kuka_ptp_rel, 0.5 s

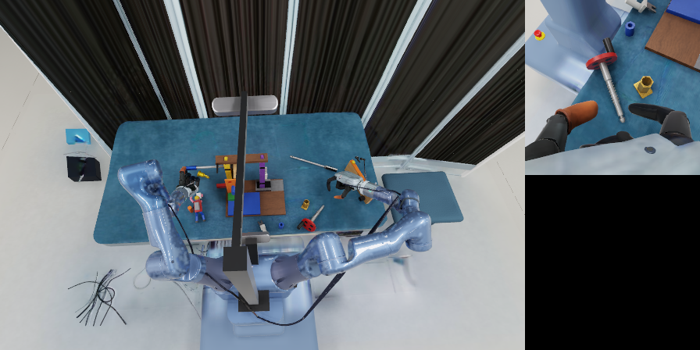R joints 11 -56 39 -66 15 -55 -88, 326 -347 175, -36 56 -75, 87 48 -6, 32, tips 3 100 113, -8 127 135, -13 79 74, -29 85 66, -47 88 59. L joints -92 -60 37 -122 21 49 188, 457 286 228, 94 15 30, 30 4 -95, 18, tips -3 104 107, 14 124 133, 23 76 91, 36 82 75, 55 87 71. Camera -157 -29 1265, 47 -2 -88, -5 -100 -1

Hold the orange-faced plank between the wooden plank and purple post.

R: PTP_REL {A1 -4.50, A2 6.23, A3 3.30, A4 -15.83, A5 7.26, A6 26.68, A7 0.86}
R: GRIP(38.7)
L: PTP_REL {A1 0.04, A2 0.03, A3 -0.03, A4 0.00, A5 0.08, A6 -0.03, A7 0.00}
L: GRIP(0.0)
